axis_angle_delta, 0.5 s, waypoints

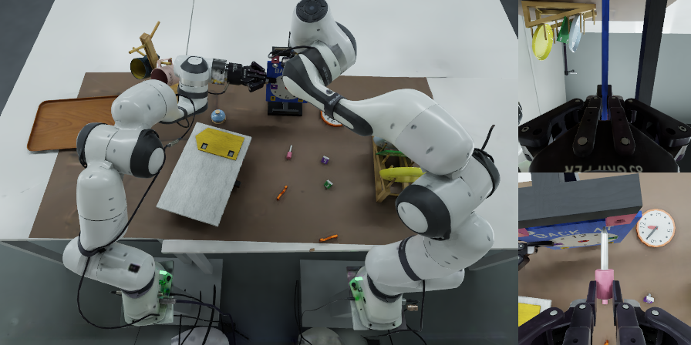R 572 -123 358, 33 -5 -94, -15 -99 0, 17. L 654 -34 249, -5 -99 -13, 100 -4 -2, 8. Camera -168 -4 1145, 44 1 -90, 2 -100 0

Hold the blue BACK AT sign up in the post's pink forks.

right rotation: -0.38 0.82 -0.42 0.1; gripper: 0.0
left position: 0.1 0.0 0.8; rotation: 0.46 0.88 0.13 0.4; gripper: 0.0
